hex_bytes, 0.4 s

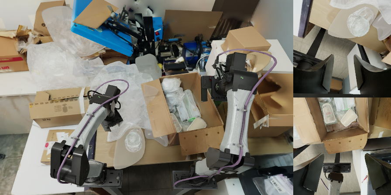R 299 640 423, 2 88 48, 100 -2 -1, 87. L -148 827 375, -9 98 19, 84 -3 54, 43. Camera 1149, 2 83 55, 100 -2 0

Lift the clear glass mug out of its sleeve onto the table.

8008008008008008000004FA8A1BDD8F9707464850
